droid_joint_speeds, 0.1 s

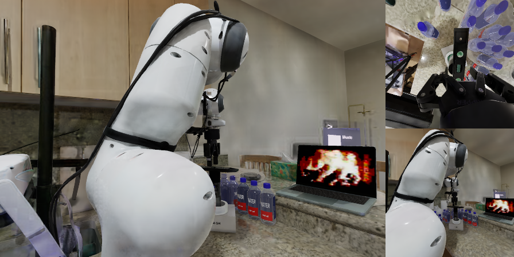R joints -1 20 42 -97 -14 110 114, 510 373 271, -3 -1 -100, 92 38 -3, 69. Camera -100 -254 406, 62 78 4, 78 -62 -3

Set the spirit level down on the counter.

[0.00, -0.01, 0.00, -0.06, -0.03, 0.07, 0.00, 0.21]
